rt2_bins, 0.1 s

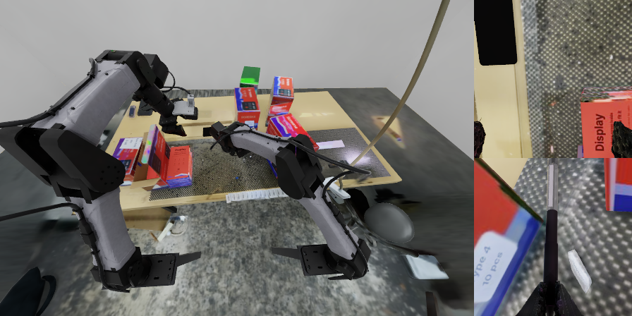R 473 -63 17, 53 -49 -69, -84 -42 -35, 8. L 465 202 166, 18 -27 -94, -98 0 -19, 83. Camera 55 15 546, 54 -4 -84, -5 -100 2

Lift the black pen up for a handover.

0 128 128 128 128 127 129 200 128 128 128 128 128 128 29
